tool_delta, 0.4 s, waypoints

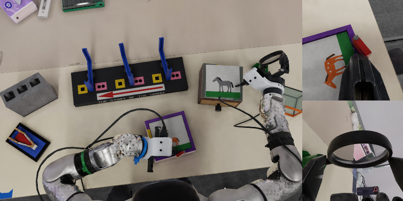R 369 852 370, 19 22 96, 40 -91 13, 79. L 66 883 100, 82 58 -3, -5 2 -100, 0. Camera 958, 0 96 28, 100 0 0

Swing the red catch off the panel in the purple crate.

R500500500500500500502 L499504501498500498500
